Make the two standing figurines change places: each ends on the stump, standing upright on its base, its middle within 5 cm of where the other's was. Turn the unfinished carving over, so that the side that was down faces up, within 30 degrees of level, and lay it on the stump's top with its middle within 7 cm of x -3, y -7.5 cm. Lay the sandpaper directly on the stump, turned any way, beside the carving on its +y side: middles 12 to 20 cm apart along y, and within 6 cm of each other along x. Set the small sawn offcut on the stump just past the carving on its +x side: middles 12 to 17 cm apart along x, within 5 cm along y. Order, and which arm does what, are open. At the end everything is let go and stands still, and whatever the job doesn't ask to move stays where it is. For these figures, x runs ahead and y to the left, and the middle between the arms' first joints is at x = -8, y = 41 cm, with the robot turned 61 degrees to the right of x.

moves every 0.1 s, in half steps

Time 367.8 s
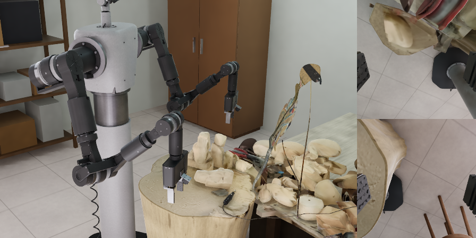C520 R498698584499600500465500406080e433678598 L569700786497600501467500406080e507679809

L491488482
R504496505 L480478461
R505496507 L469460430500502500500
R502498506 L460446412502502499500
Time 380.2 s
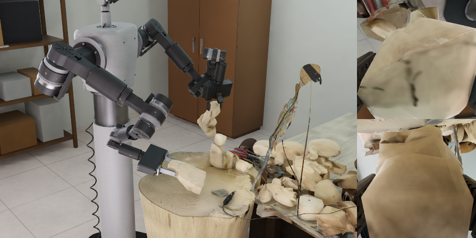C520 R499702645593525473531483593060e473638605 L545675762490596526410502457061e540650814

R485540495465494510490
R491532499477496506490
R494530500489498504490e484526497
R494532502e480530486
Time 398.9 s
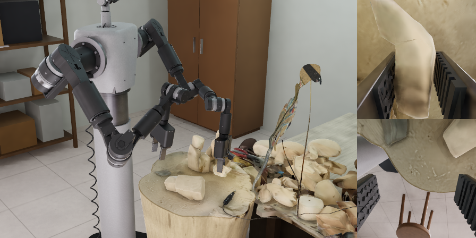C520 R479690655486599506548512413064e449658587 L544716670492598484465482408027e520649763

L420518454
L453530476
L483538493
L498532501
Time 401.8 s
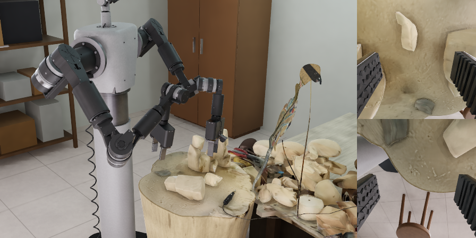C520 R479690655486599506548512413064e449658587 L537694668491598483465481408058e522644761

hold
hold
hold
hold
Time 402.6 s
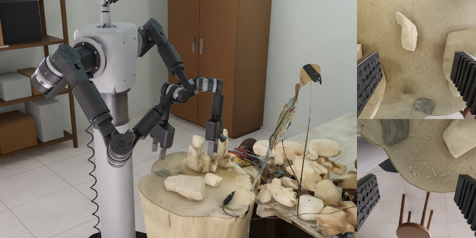C520 R479690655486599506548512413064e449658587 L537694668491598483465481408058e522644761

done
